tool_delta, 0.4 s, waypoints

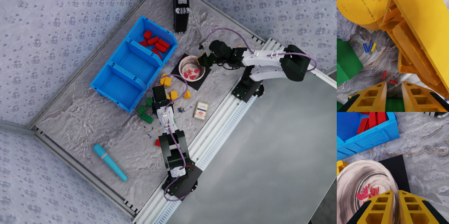R 169 1225 528, -65 72 26, 63 30 71, 6. L -22 1273 275, -2 98 21, 99 -1 14, 21. Camera 1290, 1 98 20, 100 -1 0

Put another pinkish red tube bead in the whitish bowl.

R500500500500500500495 L502500508500498500501
